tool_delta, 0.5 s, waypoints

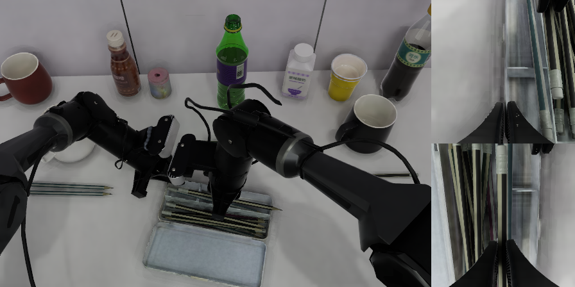R 1 649 315, -14 99 2, 22 1 97, 6. L -81 684 367, 65 75 -15, -20 -2 -98, 2. Camera 713, -1 84 55, 100 1 0

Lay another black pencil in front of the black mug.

R321573483478503480494 L500500500500500500498
